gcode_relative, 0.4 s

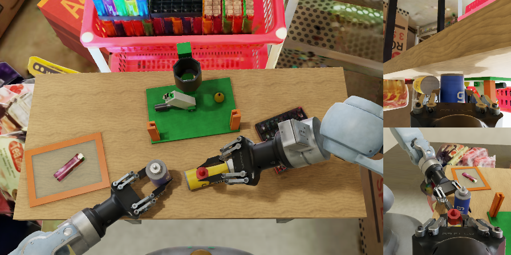R 297 -20 647, -10 81 -57, 99 12 0, 24. L 320 69 551, 61 -75 -26, 78 63 0, 44. Camera 136 -29 1364, 34 4 -94, -1 -100 -4

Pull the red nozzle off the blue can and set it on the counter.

T1 G91 G1 X-7.2 Y-39.4 Z-27.9 A0.3 B-0.4 C-10.2 S0.0
T2 G91 G1 X0.0 Y0.0 Z0.0 A0.0 B0.0 C0.0 S0.0
